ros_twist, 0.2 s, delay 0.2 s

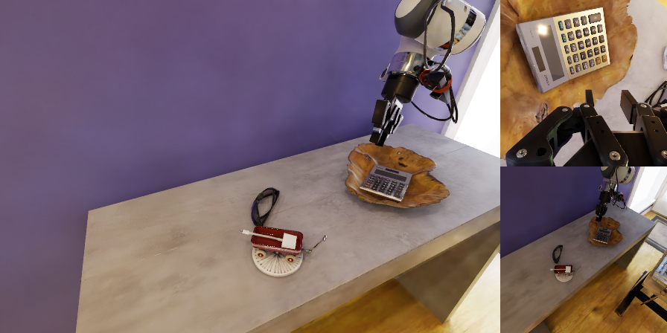R 518 165 128, -16 51 -84, -11 84 53, 37. Camera 146 759 453, 74 -41 -54, -50 -86 -3

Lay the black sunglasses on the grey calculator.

twist: {linear: {x: 0.024, y: 0.137, z: -0.007}, angular: {x: -0.21, y: 0.05, z: -0.41}}
gripper: {position: 0.045}
